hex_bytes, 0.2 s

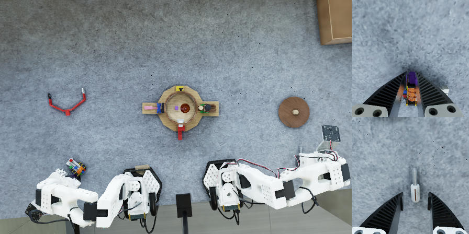R 337 669 -108, 0 100 0, 100 0 -7, 23. L -292 678 -152, -3 100 3, -77 -4 63, 7. Camera 696, -1 100 1, 100 1 0

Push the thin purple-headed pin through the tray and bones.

800800800800800800CC880C7FF800800800800FFF
